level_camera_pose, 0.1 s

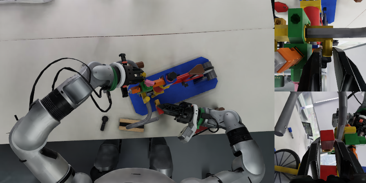R 62 702 55, -97 -13 21, 15 -98 9, 16. L 5 645 143, 68 71 18, -27 1 96, 12. Camera 862, -1 99 15, 100 1 0
R516675264403487521515402509016 L501661286568571518473501596012

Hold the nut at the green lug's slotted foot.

R514673267404483523520403511000 L501661286568571518473501596000
